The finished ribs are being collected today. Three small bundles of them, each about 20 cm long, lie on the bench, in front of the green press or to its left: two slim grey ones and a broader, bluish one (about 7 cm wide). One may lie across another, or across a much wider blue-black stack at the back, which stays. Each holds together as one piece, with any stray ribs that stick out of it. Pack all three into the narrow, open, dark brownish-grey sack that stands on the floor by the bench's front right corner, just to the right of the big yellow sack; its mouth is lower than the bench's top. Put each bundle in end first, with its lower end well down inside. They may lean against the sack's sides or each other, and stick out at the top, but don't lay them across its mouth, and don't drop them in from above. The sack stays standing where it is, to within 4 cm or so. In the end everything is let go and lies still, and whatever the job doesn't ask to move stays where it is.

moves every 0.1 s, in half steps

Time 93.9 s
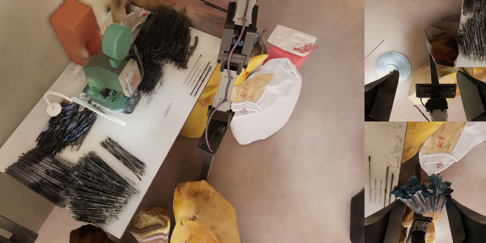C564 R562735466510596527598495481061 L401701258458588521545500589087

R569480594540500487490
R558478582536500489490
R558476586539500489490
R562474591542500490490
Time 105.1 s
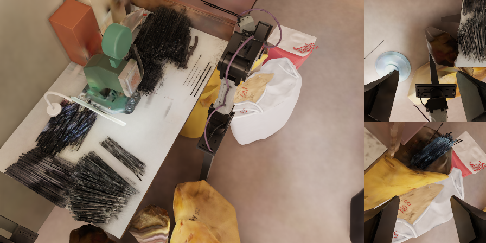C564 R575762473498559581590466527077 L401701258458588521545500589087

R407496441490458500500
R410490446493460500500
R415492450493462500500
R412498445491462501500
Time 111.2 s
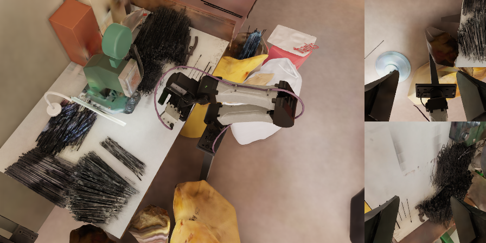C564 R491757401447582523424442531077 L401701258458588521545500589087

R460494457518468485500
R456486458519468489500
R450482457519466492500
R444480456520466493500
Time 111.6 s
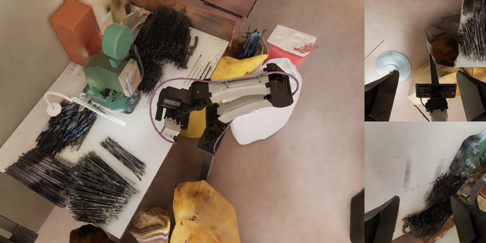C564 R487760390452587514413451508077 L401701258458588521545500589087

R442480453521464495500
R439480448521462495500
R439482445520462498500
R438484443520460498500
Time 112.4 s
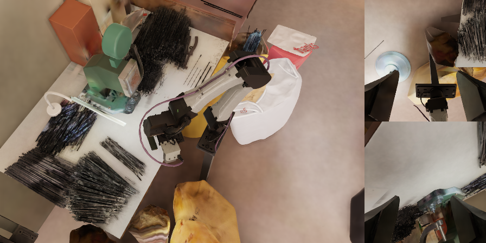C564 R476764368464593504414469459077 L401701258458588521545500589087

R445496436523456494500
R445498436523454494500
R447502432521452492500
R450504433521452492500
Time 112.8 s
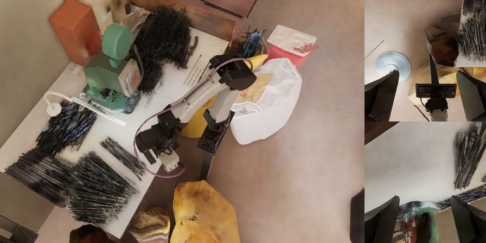C564 R470766357470595504425479437077 L401701258458588521545500589087

R454506435520454491500
R460506443519460492500
R465508454516466491500
R476506473514476495500
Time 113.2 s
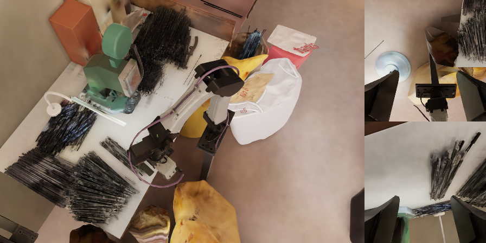C564 R465767347473596504438485423077 L401701258458588521545500589087

R481506479511484495500
R483504480509490496500
R479504478508492497500
R485504482508494497500
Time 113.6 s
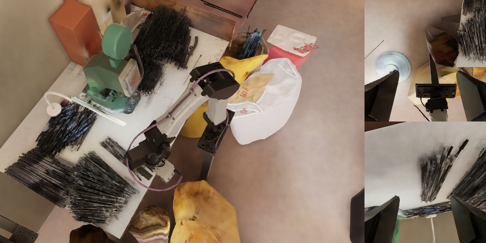C564 R462768344473596503443487419077 L401701258458588521545500589087

R485506486508496497500
R485506486508496497500
R485506486508496497500
R485506486508496497500
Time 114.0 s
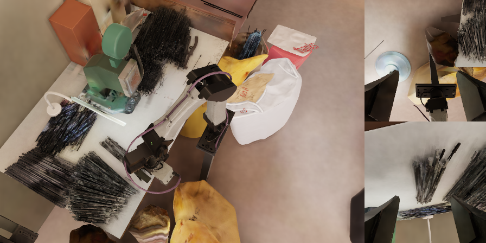C564 R461768341474596503444487418077 L401701258458588521545500589087

R489504491508498497500
R492504496508498497500
R496504501508498497500
R497504502508498497500
R497504502508500497500
R497504502508500497500
R497504502508500497500
R497504502508500497500
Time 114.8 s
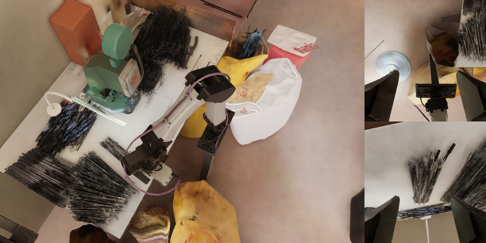C564 R460768340473596503444487418077 L401701258458588521545500589087

R497504502508500497500
R498504504508500497500
R501504504508500497500
R502502506506500498500
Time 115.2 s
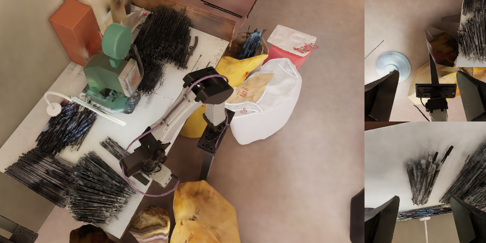C564 R460769339475597504445489417077 L401701258458588521545500589087

R500500507
R500500507
R499500508
R499500508
R499500508
R499500508
R499500508
R500500507
R497500507
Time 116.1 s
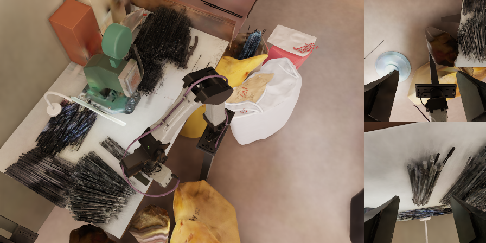C564 R460769340475597505445490417077 L401701258458588521545500589087

R499498506
R498498504
R498498504
R498498504
R493504505502506499500
R492508506502512499500
R492508506500512500500
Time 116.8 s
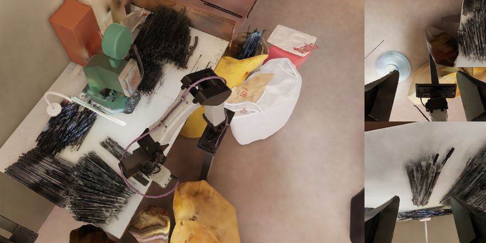C564 R460770339476597506444491418077 L401701258458588521545500589087

R494510509502510499500
R493510510502510499500
R493510510502508499500
R491510511502508499500
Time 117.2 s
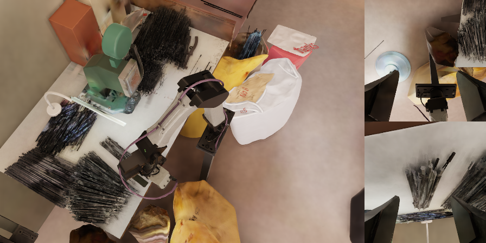C564 R459772339478597507443493418077 L401701258458588521545500589087

R490512510502508499500
R491514509503508498500
R494518509503508498500
R495514511503508498500
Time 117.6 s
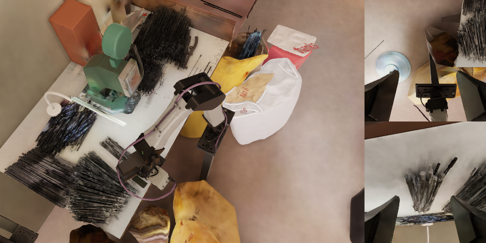C564 R459774340480598509442495419077 L401701258458588521545500589087

R495512511503508498500
R494514509503508498500
R497512510502508499500
R498514511503508498500
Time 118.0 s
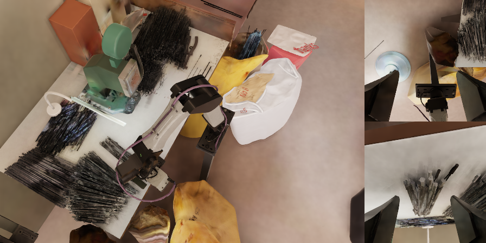C564 R459776339482598510441497419077 L401701258458588521545500589087

R498516511503508498500
R498516511503508498500
R498516511503508498500
R497514510503508498500
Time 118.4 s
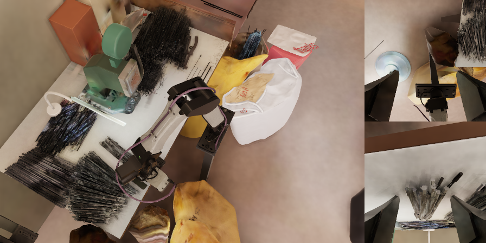C564 R459779340484598512441500419077 L401701258458588521545500589087

R494512509503508498500
R497516510503508498500
R500500500500500500500
R500500500
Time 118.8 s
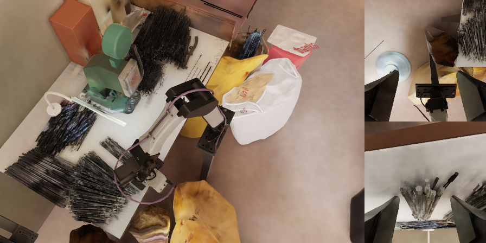C564 R458779339484598512440500420077 L401701258458588521545500589087

hold
hold
R501504502500500500477
R501506502500500500477
R501506502500500500460
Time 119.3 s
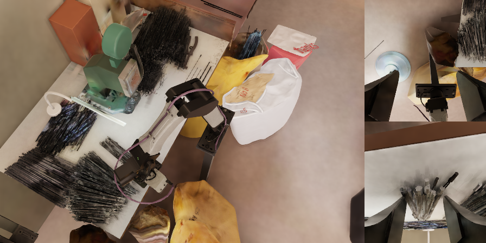C564 R458779339484598512440500420051 L401701258458588521545500589087

R501506502500500500460
R501506502500500500460
R501506502500500500460
R501506502500500500460
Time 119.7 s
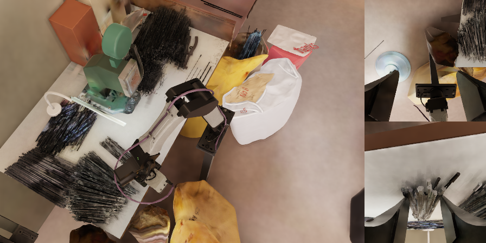C564 R458779339484598512440500420046 L401701258458588521545500589087

R501506502
R501506502
R501506502
R501506502
R501506502
R501506502
R503506500
R504506502
R505488507502504499490
R505470511504506499490
R509448520503518508490
R516424526503530515490
R524410537503542522490
R524400544502550528490
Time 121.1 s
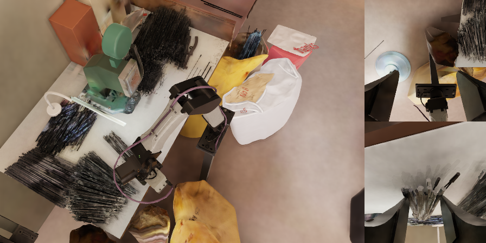C564 R460774341482597514431498427046 L401701258458588521545500589087

R535406549502552530490
R541418554502554528490
R550426560501554526490
R554426562500556527490
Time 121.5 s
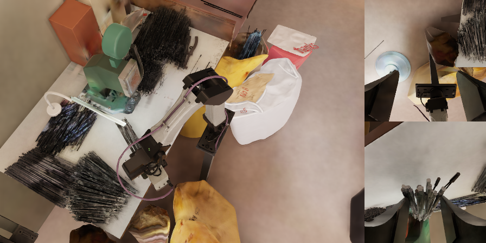C564 R466767347476596517417489445046 L401701258458588521545500589087

R555428567500554527490
R555428571498552528490
R554434577500550527490
R553438582500550527490
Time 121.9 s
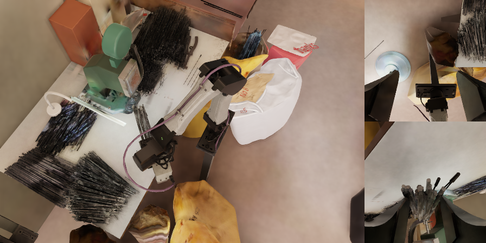C564 R474761355471594520408479466046 L401701258458588521545500589087

R550444587498550526490
R549448590500548524490
R545450595500550524490
R547454597500548524490
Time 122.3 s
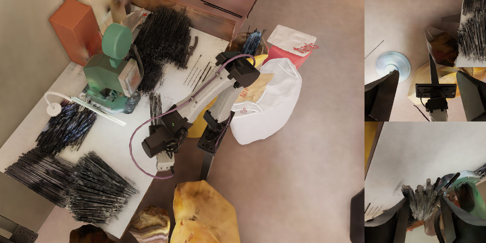C564 R481757366467592523406470487046 L401701258458588521545500589087

R544456596500546524490
R544460596499546523490
R540462594499544523490
R540464592499542523490
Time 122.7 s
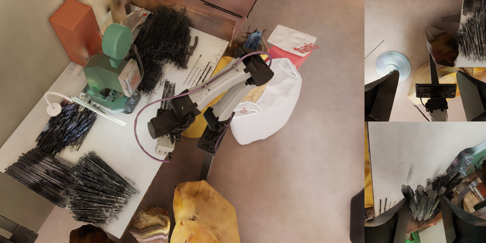C564 R487754379464590526409461510046 L401701258458588521545500589087

R539466590497540524490
R537466587497540524490
R536468585497540524490
R534472579497536524490
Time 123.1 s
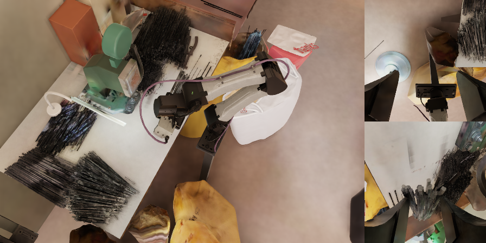C564 R492751393461587532419452533046 L401701258458588521545500589087

R533476567496532522490
R529476555498528521490
R518476543498520518490
R516478533502516516490
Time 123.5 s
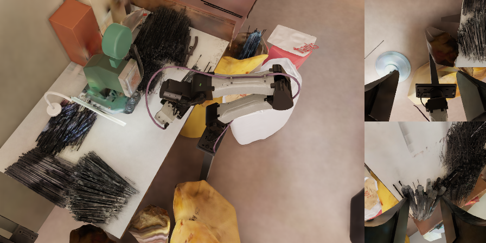C564 R498751402463585537429448548046 L401701258458588521545500589087

R511480526502514513490
R507478520503512515490
R507478520503512515490
R505478518505510514490
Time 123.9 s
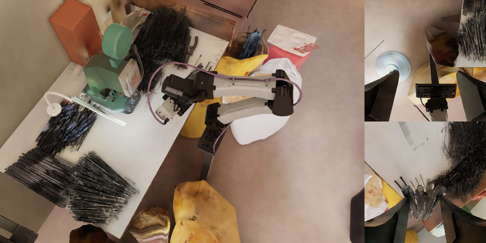C564 R501751405464585539434447553046 L401701258458588521545500589087

R505476518505510514490
R505476518505510514490
R504476517505510514490
R501478512505506514490
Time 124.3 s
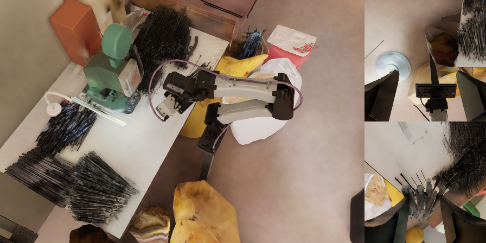C564 R502751407465584541437446556046 L401701258458588521545500589087

R497478507504502512490
R496478508505502511490
R495478506505502511490
R495478506505502511490
R495476506506502513490
R495476506505502514490
R495476506506502513490
R495476506505502511490
R495478506505502511490
R495476506506502513490
R495476506505502514490
R495476506505502514490
R495476506505502511490
R495478506505502511490
R495476506505502511490
R495476506505502514490
R495476506505502514490
R495476506506502513490
R495478506505500511490
R495478506505502511490
R495476506505502511490
R495476506505502511490
R495476506505502514490
R495476506505502514490
R496472515504506517490
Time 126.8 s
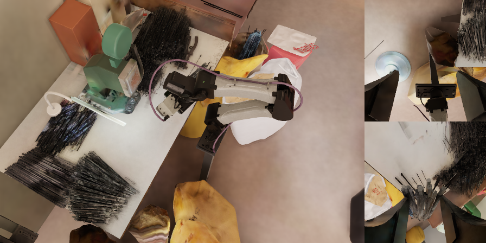C564 R503751407466584541438447557046 L401701258458588521545500589087

R498472526504508519490
R496466540505514528490
R489460547507514537490
R485450562510518545490
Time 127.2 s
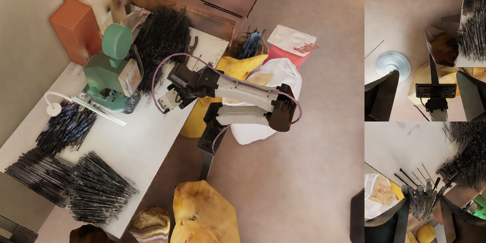C564 R506751412466583544448445565046 L401701258458588521545500589087

R483442573511520551490
R492436582515526553490
R498434584519526551490
R488438562522514541490
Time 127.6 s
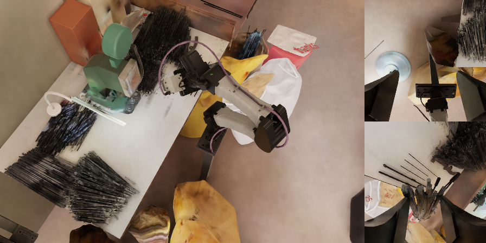C564 R512748423464578552473438574046 L401701258458588521545500589087

R493436563523514540490
R501434570525518539490
R504436568524518534490
R510434574526520533490
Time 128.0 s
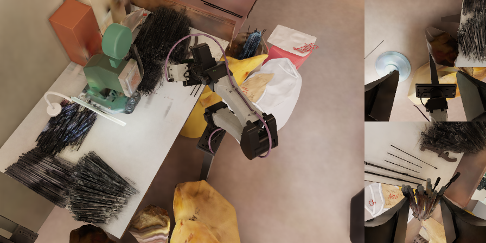C564 R517747430464573558491435576046 L401701258458588521545500589087

R513434577527520535490
R512432572528518532490
R520430577529522531490
R525428580530524532490
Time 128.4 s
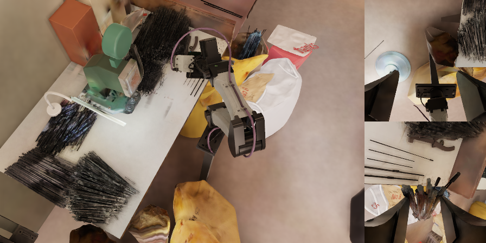C564 R523747437467570563508436576046 L401701258458588521545500589087

R522426575532520531490
R531422581534524530490
R533418585535524532490
R529416580535522529490
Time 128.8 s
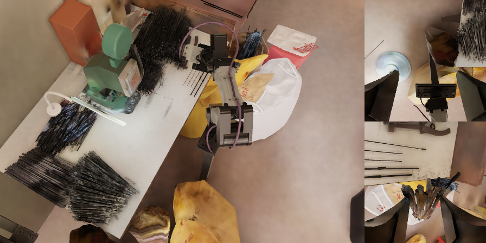C564 R532749444472568568528439574046 L401701258458588521545500589087

R536412582535524529490
R541406589538526529490
R538402586537524525490
R545398591540526526490
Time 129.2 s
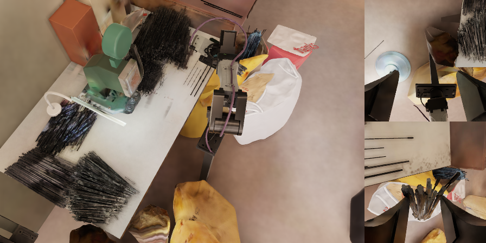C564 R540750450478567571547444568046 L401701258458588521545500589087

R548394596540526526490
R545398591541524523490
R550400592539526524490
R554402594539526524490
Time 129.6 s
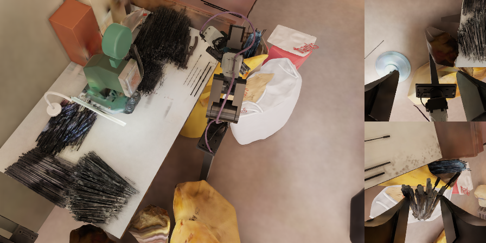C564 R548750457483564575564449558046 L401701258458588521545500589087

R548402589539522521490
R555402591539526521490
R557402594539528524490
R551404589538522519490
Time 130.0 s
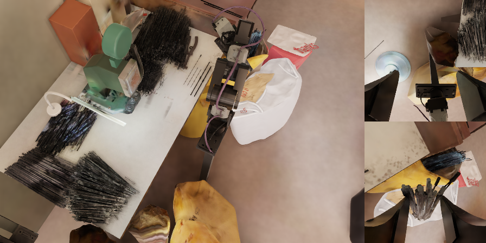C564 R557751464489562577578457546046 L401701258458588521545500589087

R557406592538526519490
R561408594538528522490
R554406587537524518490
R559408590537526518490
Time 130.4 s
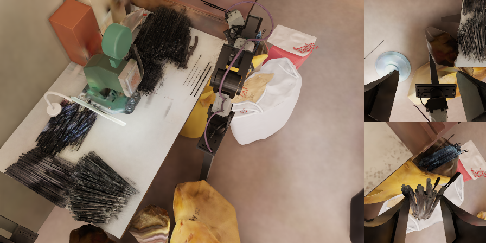C564 R565752471494561579588466532046 L401701258458588521545500589087

R563410593537530521490
R558410586536526516490
R565414589536530516490
R572416591535534519490
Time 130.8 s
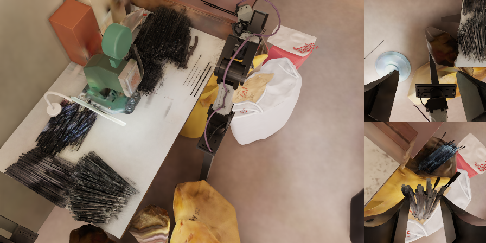C564 R571753478499559580596477519046 L401701258458588521545500589087

R563416585535528512490
R570418588535534515490
R572420591536536516490
R564416587535530512490
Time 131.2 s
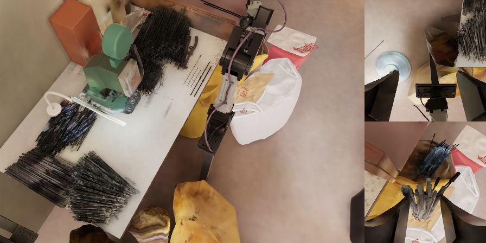C564 R579756486505559581599488503046 L401701258458588521545500589087

R568422589536534513490
R570424592536538516490
R561420587535532512490
R565424591538534512490
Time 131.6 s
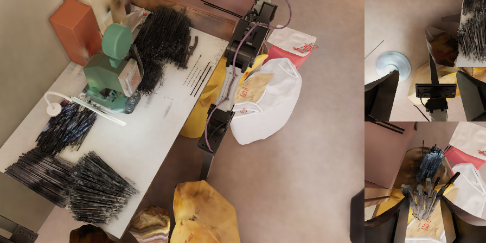C564 R585759493512558580599498487046 L401701258458588521545500589087

R568426596540538516490
R564422590540532511490
R564418597543530506490
R563412603550526501490
